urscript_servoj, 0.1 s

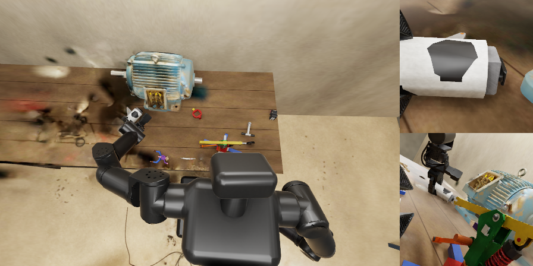R joints 33 -35 41 -91 -63 -24 40, 152 -37 112, 60 80 -9, 38 -37 -85, 27. L joints -33 60 -69 -72 38 38 25, 437 621 39, 50 56 -66, -36 -56 -75, 65. Camera 50 92 1179, 29 2 -96, 8 -100 0
servoj([0.5722, -0.6060, 0.7069, -1.5842, -1.0910, -0.4158, 0.7002]) # right
rq_move(188) # right
servoj([-0.5799, 1.0557, -1.2037, -1.2512, 0.6641, 0.6618, 0.4369]) # left
rq_move(95) # left

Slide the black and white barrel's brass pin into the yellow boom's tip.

rq_move(185) # right
servoj([-0.5799, 1.0645, -1.2022, -1.2684, 0.6697, 0.6707, 0.4420]) # left
rq_move(197) # left
